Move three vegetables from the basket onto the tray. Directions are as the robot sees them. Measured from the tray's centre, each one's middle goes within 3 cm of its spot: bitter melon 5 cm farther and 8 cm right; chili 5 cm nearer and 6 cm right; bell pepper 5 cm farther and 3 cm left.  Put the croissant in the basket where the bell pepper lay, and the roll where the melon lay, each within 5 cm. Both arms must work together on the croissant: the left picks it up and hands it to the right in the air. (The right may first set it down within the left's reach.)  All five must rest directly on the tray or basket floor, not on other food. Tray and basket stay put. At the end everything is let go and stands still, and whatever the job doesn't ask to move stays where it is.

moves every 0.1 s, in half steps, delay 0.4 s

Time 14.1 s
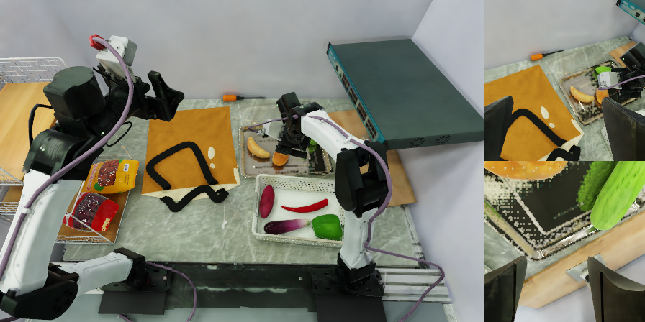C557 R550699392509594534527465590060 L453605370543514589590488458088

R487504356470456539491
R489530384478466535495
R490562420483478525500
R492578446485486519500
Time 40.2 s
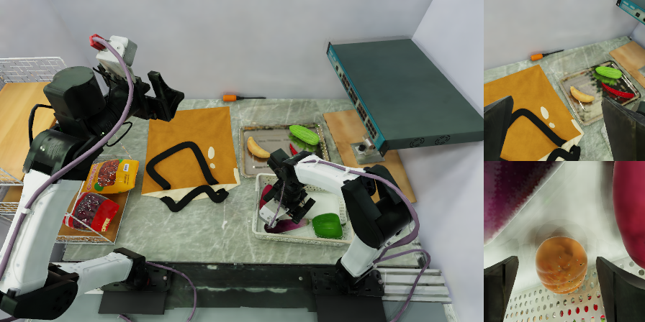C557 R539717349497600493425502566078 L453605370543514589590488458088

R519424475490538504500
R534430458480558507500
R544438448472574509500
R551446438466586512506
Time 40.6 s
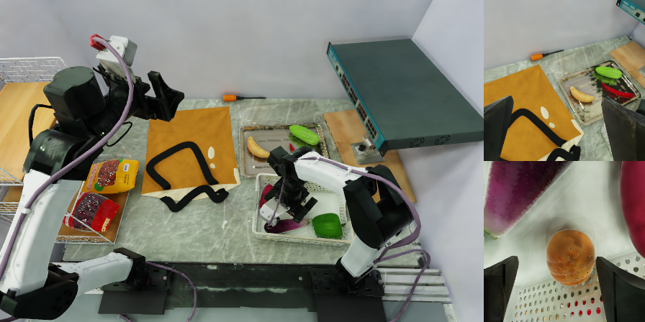C557 R540713347500599488427508568078 L453605370543514589590488458088

R553450434464592512506
R553454438467592514506
R549458444469590513500
R540468454475576513500
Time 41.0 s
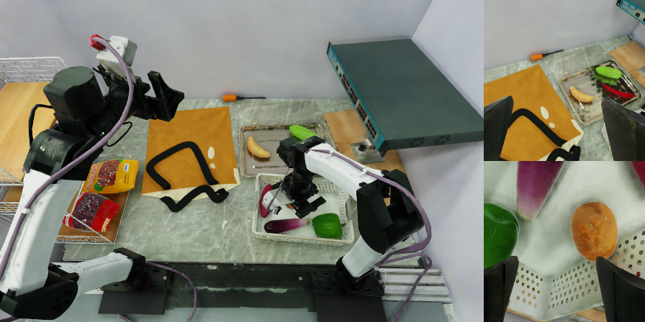C557 R547704343495598481447513584079 L453605370543514589590488458088

R532476462481562513500
R517486471486540511500
R507492478492526510500
R497496480494512508500
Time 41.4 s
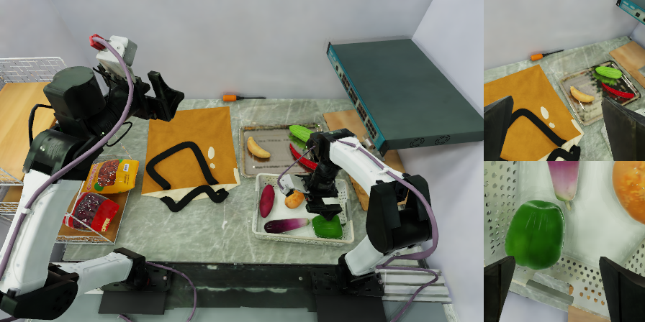C557 R558700335481594472490527596085 L453605370543514589590488458088

R491496482496506508500
R489496484498504508500
R487496487498504508500
R487496487498502508500
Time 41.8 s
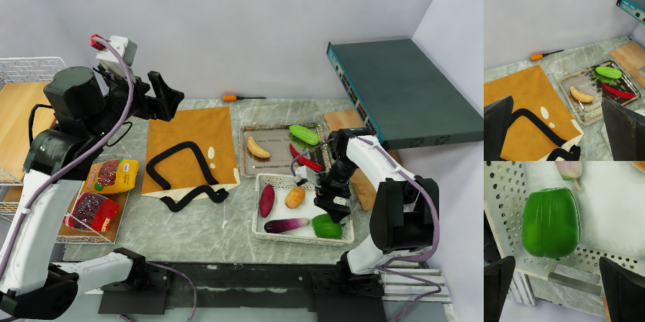C557 R564698333473592471511532594085 L453605370543514589590488458088

R489494486498502508500
R491494488500502506500
R494496492
R496498496
hold
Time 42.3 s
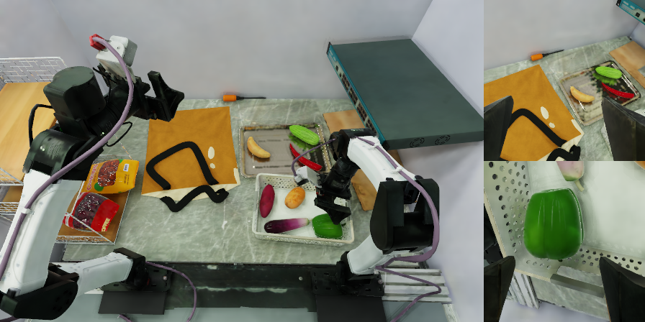C557 R563698332472591471512534593085 L453605370543514589590488458088

hold
hold
hold
R508510504505496488500
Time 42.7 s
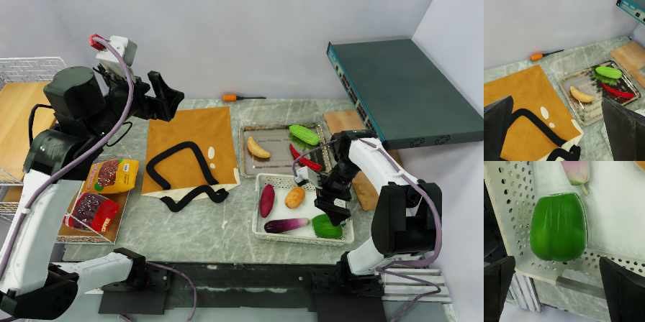C557 R562698331470591471512533594085 L453605370543514589590488458088

R516518507513492477500
R518530503521486469500
R518538507529482467500
R512542509527486475500
R509544514521490483500
R507544520518496489500
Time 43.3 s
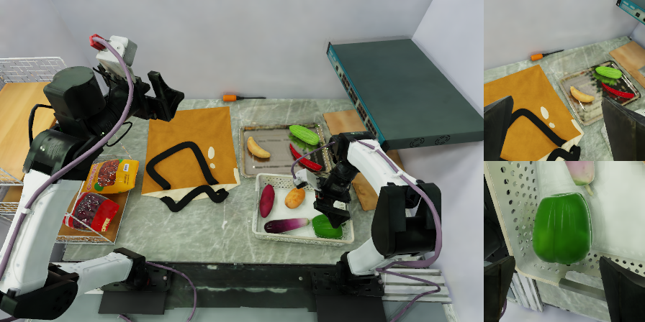C557 R562699329473591470511534593085 L453605370543514589590488458088

R505544520514496491500
R505540518514498493500
R505538516512498493500
R507530514510498494500
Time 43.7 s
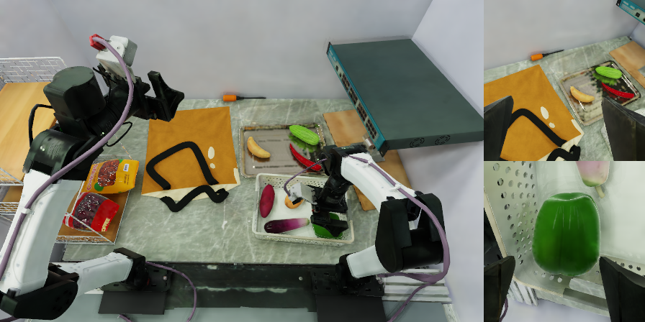C557 R563705325483595474507528596085 L453605370543514589590488458088

R507522512508496494500
R505514514508496494500
R505508514506496494500
R505506516506496494500
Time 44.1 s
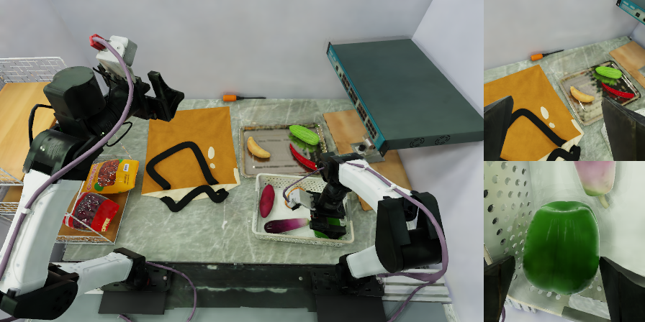C557 R563710324484595475508527596085 L453605370543514589590488458088

R507506516506498494500
R507506516506498494500
R507506516506498494500
R505506514506498494470
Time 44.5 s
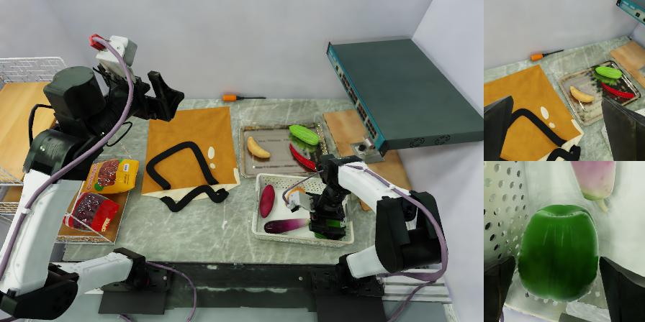C557 R563712324484595475507526596085 L453605370543514589590488458088

R503504512504498496470
R502504508502498496477
R502504508502500498480
R502502508502500498480
R500502506502500500480
R500496502500500500490
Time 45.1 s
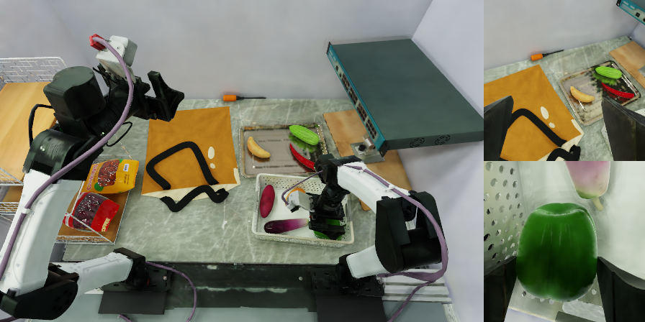C557 R563712325486596477507525597077 L453605370543514589590488458088

R502490498498500498490
R500476498496500498490
R500460498
R498444502
R494434502
R494440502498500502490
R494450500498500502490
R496466492
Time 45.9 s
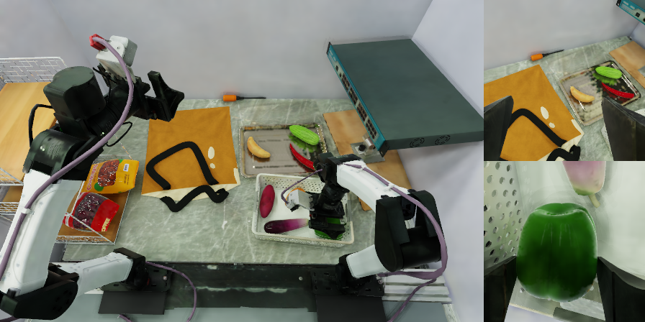C557 R564710326488597477507524597077 L453605370543514589590488458088

R497472488
R497478486
R497480488
R498480490
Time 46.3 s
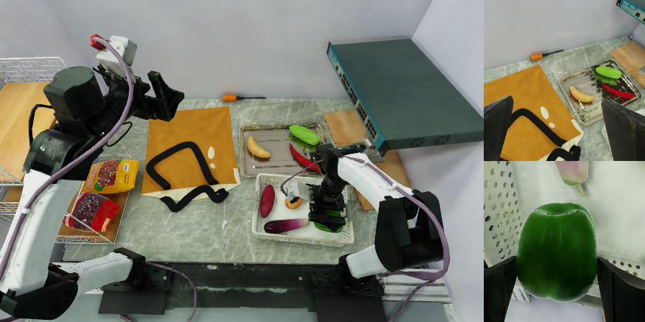C557 R563705329488597479507522597077 L453605370543514589590488458088

R498480490
R498482490
R498486490
R498492492
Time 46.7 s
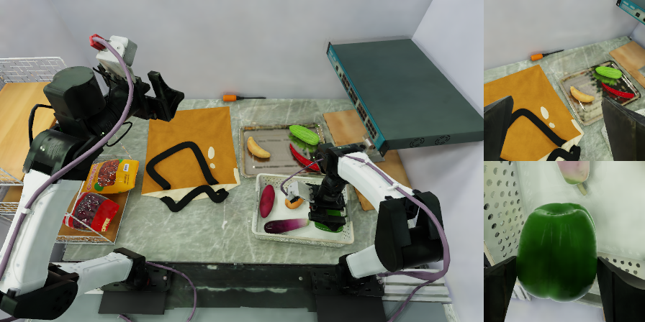C557 R563704329488597479507522597077 L453605370543514589590488458088

R496494498
R496496500
R496500502
R496500502
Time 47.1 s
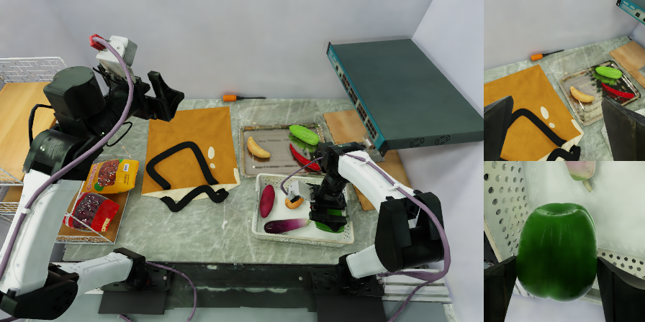C557 R563702328488596477507524597077 L453605370543514589590488458088

R496502502
R496502502
hold
hold
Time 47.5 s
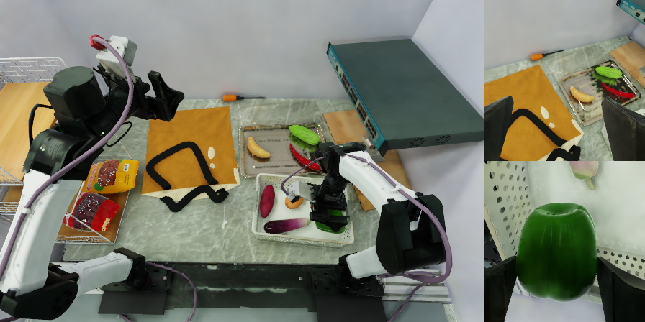C557 R563701327488597477507524597077 L453605370543514589590488458088

hold
hold
hold
hold
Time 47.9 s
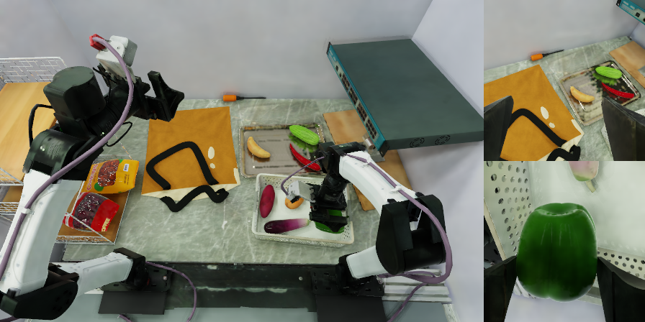C557 R563701327487596477507524597076 L453605370543514589590488458088

hold
R502488494498500498490
R503474486494500498490
R503444486494506496490
R503418486492512494490
R494408510498530492490
R487408529501546488490
R477436557503572484490
R470466579503594482490
R464498598501612482490
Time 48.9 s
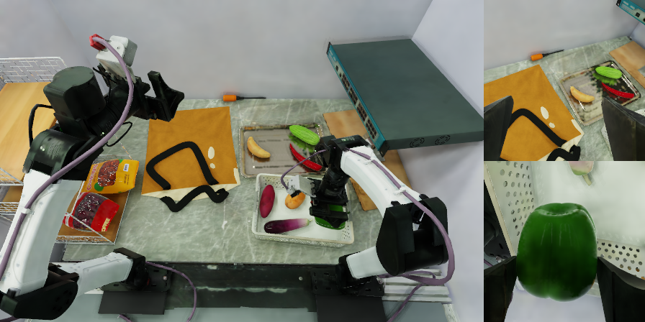C557 R562694329487597479510523597076 L453605370543514589590488458088

R461512612503622482490
R460516626509626484490
R458516634511626485490
R460516636514628491490
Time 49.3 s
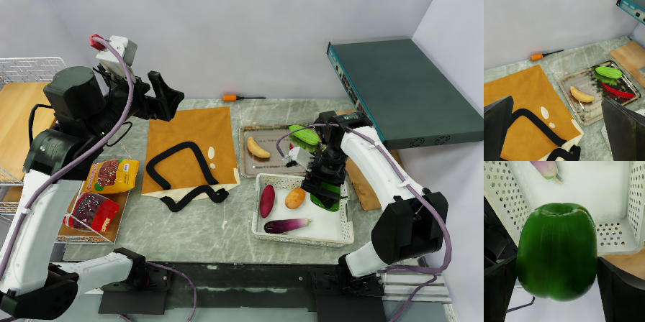C557 R557682340485598489541516590076 L453605370543514589590488458088

R460516638514628493490
R462518640514628499490
R463516644516630501490
R465518648516630507490
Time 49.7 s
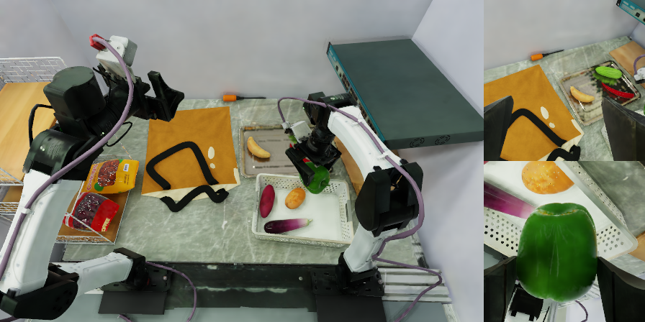C557 R550683354487599497579512560076 L453605370543514589590488458088

R469518650519632511490
R471516653519632515490
R473516657519632519490
R475516659521628523490
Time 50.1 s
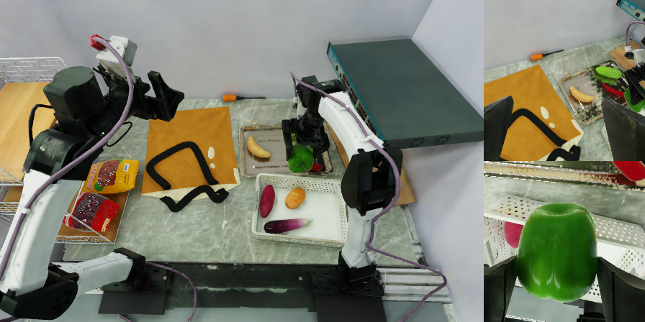C557 R540684375488599510599512500076 L453605370543514589590488458088

R477518657521624525490
R482532639517606523490
R486542627515590519490
R492566596508562510490
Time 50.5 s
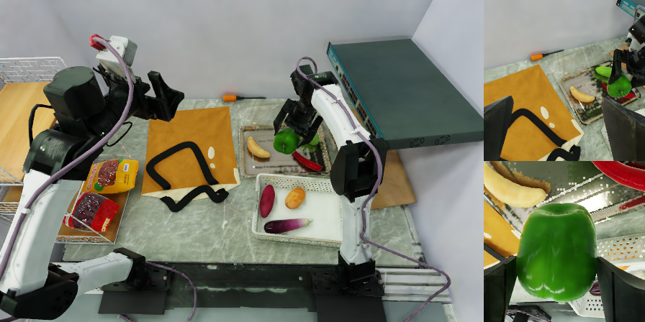C557 R533685393489597521585520452076 L453605370543514589590488458088

R495582574502542502490
R500592552498522494490
R506594542496512490490
R510582534497506488490
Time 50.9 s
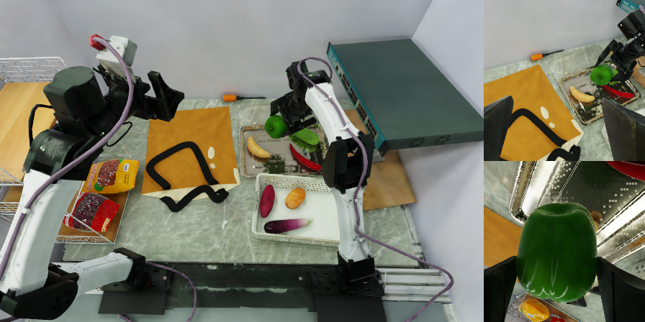C557 R528688411490595531548532418076 L453605370543514589590488458088

R511566530499504488490
R513546525504504490490
R513530525506504492490
R513522523506504492490
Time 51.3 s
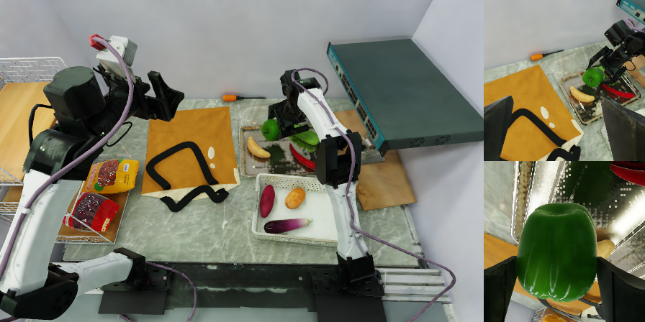C557 R526702417492596526535527410076 L453605370543514589590488458088

R513522521506502492490
R513520521506502492490
R515520519506502490490
R515520519506502490490
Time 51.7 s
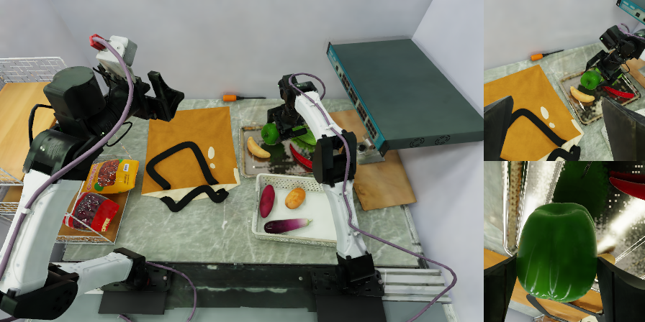C557 R526707418493597524534525409076 L453605370543514589590488458088

R515520519506502490490
R513518517506502492490
R509512514504502494490
R506502510
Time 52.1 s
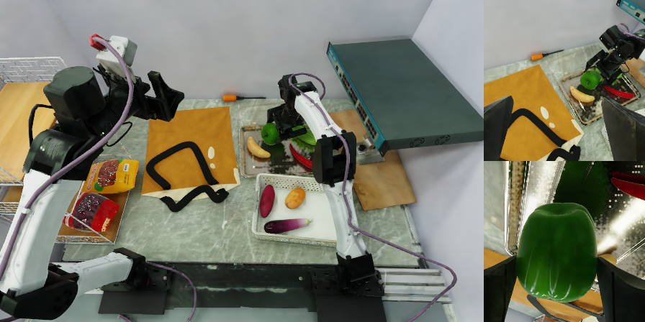C557 R526707418493597524534525409076 L453605370543514589590488458088

R502498504
R500498500
hold
hold
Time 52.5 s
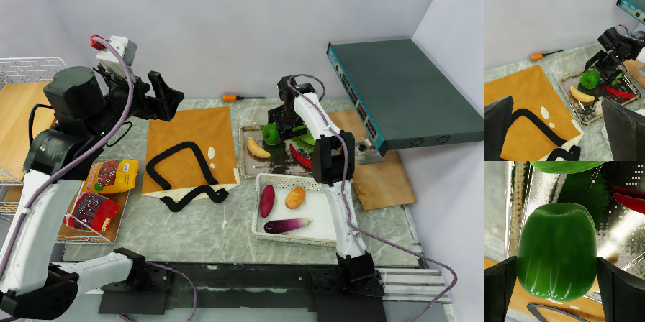C557 R527710420497597526534525409076 L453605370543514589590488458088

hold
R500498498500500502514
R500498498500500502512
R500498498500500502511
hold
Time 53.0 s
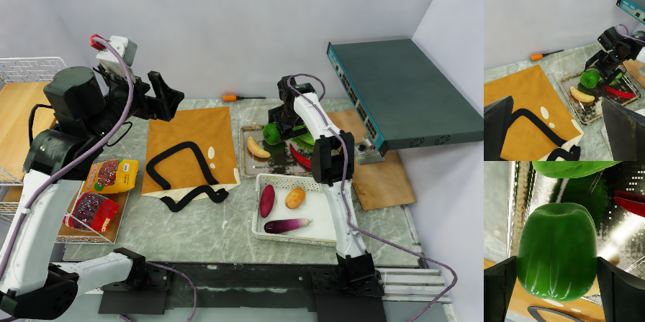C557 R527710421498596526534525410076 L453605370543514589590488458088

R500500496
R500500494
R500498494
R500494494
